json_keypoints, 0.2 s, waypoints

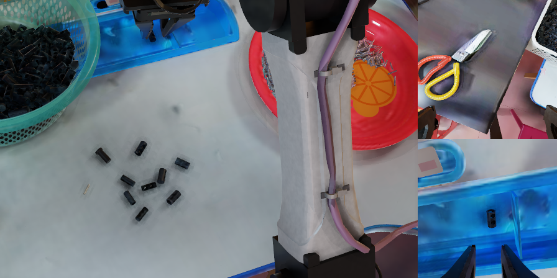R 382 -416 19, 4 -3 -100, -55 -84 0, 21. L 270 271 312, 47 0 -88, 1 -100 1, 90. Camera -16 97 765, 27 -49 -83, -74 -66 15
{"right": {"points": [377.5, -413.0, 138.9, 393.5, -399.3, 19.0, 371.3, -433.2, 19.0]}, "left": {"points": [213.1, 271.6, 417.3, 270.6, 216.5, 312.1, 269.5, 326.1, 311.2]}}

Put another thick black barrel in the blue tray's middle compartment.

{"right": {"points": [329.5, -365.7, 179.8, 351.9, -353.6, 60.0, 314.8, -385.1, 59.8]}}
